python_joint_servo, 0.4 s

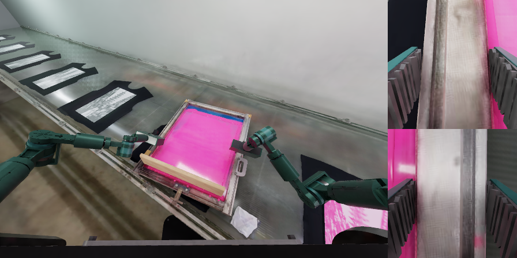R joints -76 78 76 -101 -2 96 52, 497 -294 108, 38 -13 -92, -39 -92 -3, 45. L joints 24 58 19 -80 -22 40 -85, 614 233 109, 59 -23 -77, -39 -92 -2, 45. Torso joints 30. Base. Camera 60 -3 833, 66 0 -75, -1 -100 0
right.servo_j([-1.327, 1.368, 1.324, -1.770, -0.030, 1.673, 0.905])
right.gripper.move(0.045)
left.servo_j([0.422, 1.014, 0.334, -1.401, -0.389, 0.696, -1.479])
left.gripper.move(0.045)
torso.move(0.030)
base.move(0.000, 0.000, 0.000)

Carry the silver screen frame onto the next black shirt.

right.servo_j([-1.311, 1.427, 1.294, -1.731, -0.101, 1.676, 0.958])
right.gripper.move(0.000)
left.servo_j([0.398, 0.992, 0.370, -1.338, -0.433, 0.580, -1.416])
left.gripper.move(0.000)
